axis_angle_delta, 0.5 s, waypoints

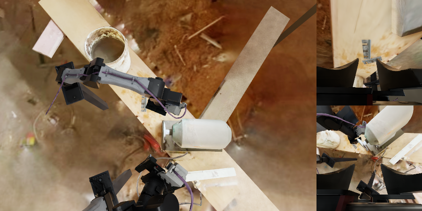R 303 -228 301, 58 50 -64, 48 -85 -23, 87. L 379 37 43, 5 -9 -99, -69 -72 3, 57. Camera 325 -154 1006, 7 17 -98, 93 -36 0

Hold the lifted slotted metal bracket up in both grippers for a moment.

right position: 0.1 -0.1 0.1; rotation: 0.05 -0.50 0.86 0.2
left position: 0.5 0.0 0.5; rotation: 0.60 -0.76 0.25 2.1; gripper: 5.8
